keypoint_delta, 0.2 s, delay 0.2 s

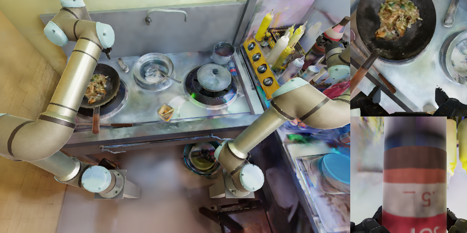R 871 658 855, 33 10 94, -94 0 33, 85. L -374 674 662, 0 100 0, 67 0 74, 88. Camera 1016, 0 89 46, 100 0 0

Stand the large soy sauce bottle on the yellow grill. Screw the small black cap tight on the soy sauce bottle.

R500500499504500499496500501 L500500500500500500500500500
